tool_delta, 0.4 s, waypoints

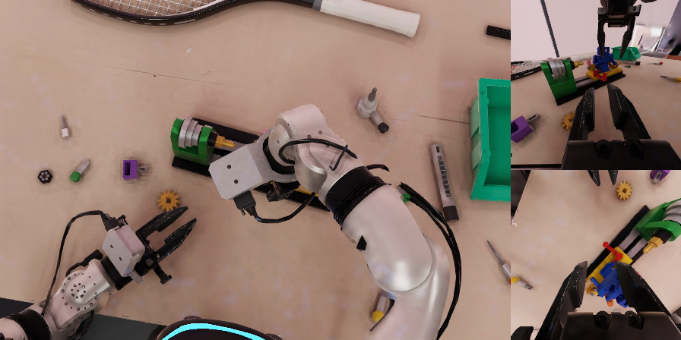R 13 839 226, -24 97 -8, -42 -3 91, 41. L -98 866 180, 79 -4 61, 61 -2 -79, 18. Camera 936, 0 96 28, 100 0 0

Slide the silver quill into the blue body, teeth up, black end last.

R487420485476509542501 L500500500500500500501
